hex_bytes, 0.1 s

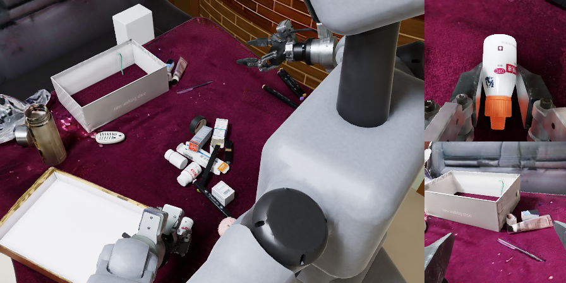R 84 694 966, -90 26 34, 35 -1 94, 88. L -67 883 528, 26 69 67, 93 0 -36, 27. Camera 899, 0 74 68, 100 0 0

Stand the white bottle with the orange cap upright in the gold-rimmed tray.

80080080080080080000080E7FC7F880580B80CFFF
